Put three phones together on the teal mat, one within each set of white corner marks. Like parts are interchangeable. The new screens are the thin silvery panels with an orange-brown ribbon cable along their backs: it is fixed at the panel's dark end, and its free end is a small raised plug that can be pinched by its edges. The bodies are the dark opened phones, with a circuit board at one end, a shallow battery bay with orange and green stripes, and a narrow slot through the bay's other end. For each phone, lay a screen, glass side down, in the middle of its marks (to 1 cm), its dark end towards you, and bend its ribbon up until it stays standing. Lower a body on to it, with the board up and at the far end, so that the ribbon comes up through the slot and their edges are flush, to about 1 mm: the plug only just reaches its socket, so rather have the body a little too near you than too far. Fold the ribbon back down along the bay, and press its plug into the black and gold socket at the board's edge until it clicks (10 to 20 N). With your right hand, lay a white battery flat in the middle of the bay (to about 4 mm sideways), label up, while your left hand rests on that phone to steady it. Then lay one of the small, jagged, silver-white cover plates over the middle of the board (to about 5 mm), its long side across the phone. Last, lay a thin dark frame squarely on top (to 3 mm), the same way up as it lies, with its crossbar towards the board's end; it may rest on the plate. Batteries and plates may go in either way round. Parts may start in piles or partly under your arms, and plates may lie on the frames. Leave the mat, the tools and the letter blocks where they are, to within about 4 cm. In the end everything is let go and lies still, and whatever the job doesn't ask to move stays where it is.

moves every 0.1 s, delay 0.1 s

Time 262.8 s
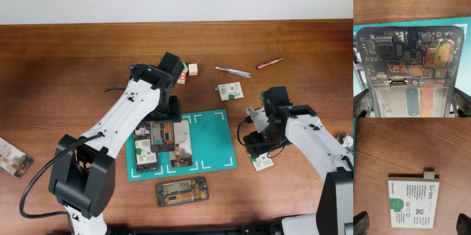C570 R571717309500600500593500536079 L497702324504600502599496509070

L528485504504499499500
L523485505505499499500
L517484506505498499500
L513488506504499499500
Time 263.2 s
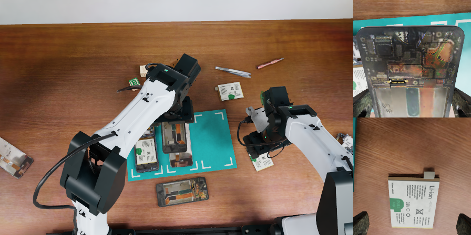C570 R571717309500600500593500536079 L505702324504600502599496510070

L509491506504499500500
L508494505504500500500
L508494504504500500500
L508495505504500500500
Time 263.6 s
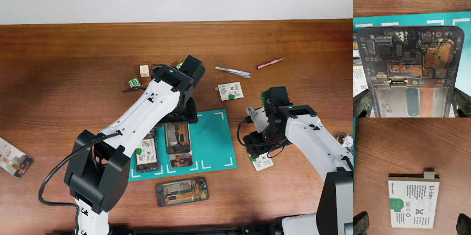C570 R571717309500600500593500536079 L507703323503600502599497511070

L507497504503500500500
L505495504
L504493504503501500500
L504491504504501500500
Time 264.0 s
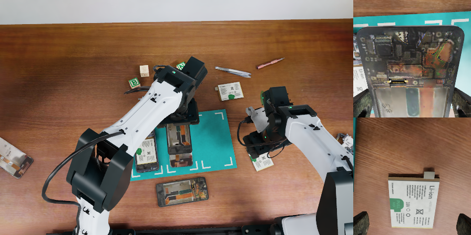C570 R571717309500600500593500536079 L508704323503600501599497511070

L504491504504501500500
L504491504504501500500
L504491504504501500500
L503491505503500499500
L503492505503500499500
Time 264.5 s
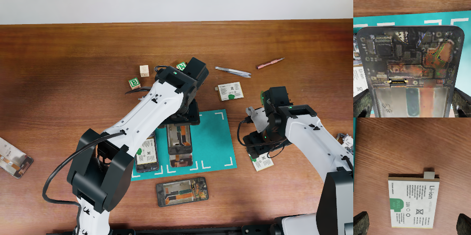C570 R571717309500600500593500536079 L508704323502600502599498511070

L502492505503500499500
L502493503
L501495502
L501496501
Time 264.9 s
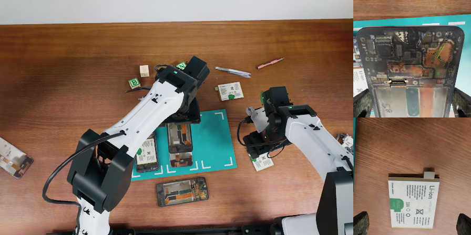C570 R571717309500600500593500536079 L508703324502600504599497511070

L500497500
L500497500
L500497500
L500497500
L500497500
L501497500
L501497500
L500497500
L500498500
hold
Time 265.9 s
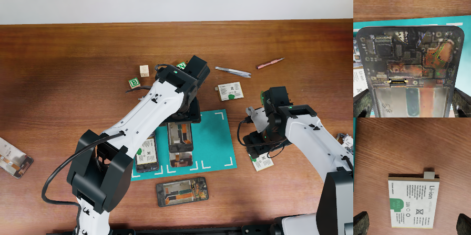C570 R571717309500600500593500536079 L509702325503600505599497510070

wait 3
L501503499
L501505497499500501500
L501505497
L501505498
L499505499
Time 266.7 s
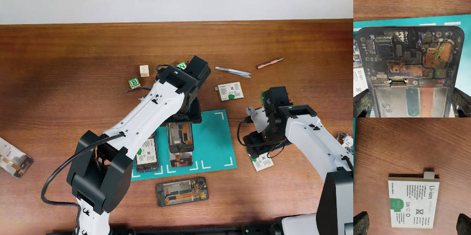C570 R571717309500600500593500536079 L509702324503600505599497510070

L499505499
L499505499
L499505499
L499505499
L499505499
L499505499
L499505499
L499504499
L499504498
L499504498
L499504498
L499504498
L499504498
L499504498
L500503499
L500502500
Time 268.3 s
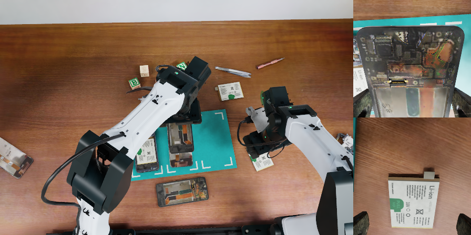C570 R571717309500600500593500536079 L509702324502600505599497510070

hold
hold
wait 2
L500508499498500501500
L499517498496500502500
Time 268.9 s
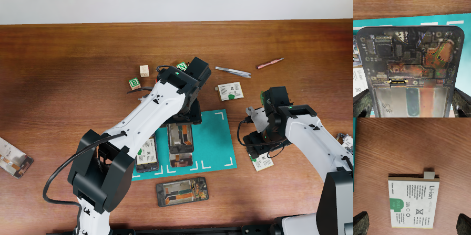C570 R571717309500600500593500536079 L509703324502600504599498510070

L498520496496500503500
L498519494497500502500
L499517493
L501516494
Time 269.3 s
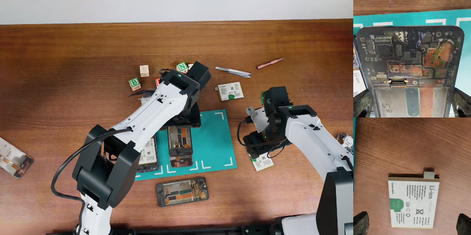C570 R571717309500600500593500536079 L509709323499600500599500510070

L501518493
L501519493
L500518493
L499512495
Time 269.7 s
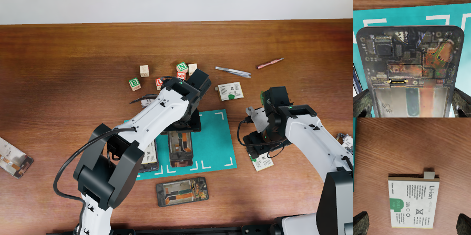C570 R571717309500600500593500536079 L509714321500600501599500510070

L499510496
L500509497
L500510496
L500510495
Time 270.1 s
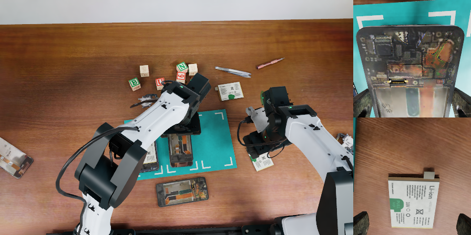C570 R571717309500600500593500536079 L509718320500600501599500510070

L500510495
L499510496
L499507497
L499505497
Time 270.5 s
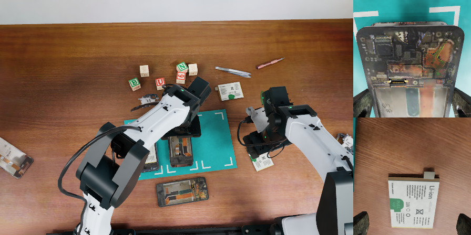C570 R571717309500600500593500536079 L510721319499600500599500510070

L500503498
L500502499
L499502499
L499502499
L499501499
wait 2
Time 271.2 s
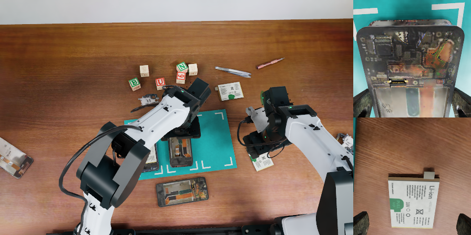C570 R571717309500600500593500536079 L509722319499600500599501510070

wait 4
L499504500
L499507501
L498508501500499499500
L498509501
L498508501
